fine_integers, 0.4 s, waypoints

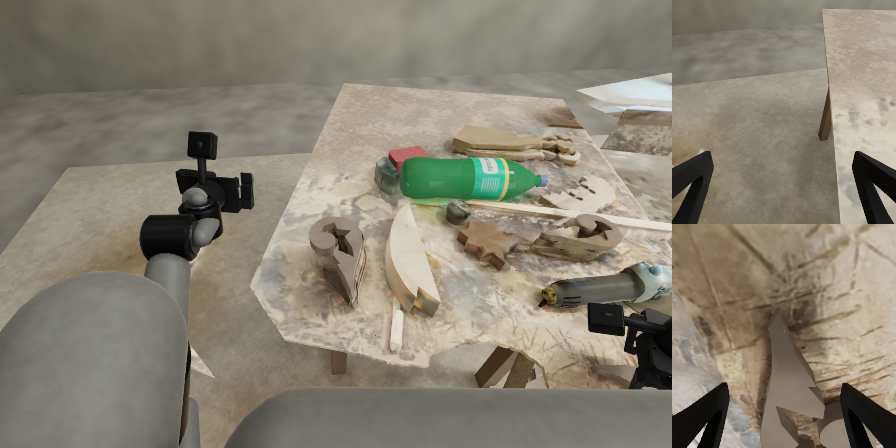R 271 -416 38, 0 0 -100, 89 -45 0, 71. L 596 279 160, 95 -8 -32, -8 -100 0, 89. Base. Camera 62 62 573, 70 0 -71, 1 -100 1
27127,-41614,3797,26725,16438,42,7112,59634,27892,16039,25088,-1027,18076,8932,0,0,0

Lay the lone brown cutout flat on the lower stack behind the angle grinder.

27014,-41572,1364,26757,16430,55,3144,59651,27899,16046,25091,-1027,18078,8932,-9,-10,0
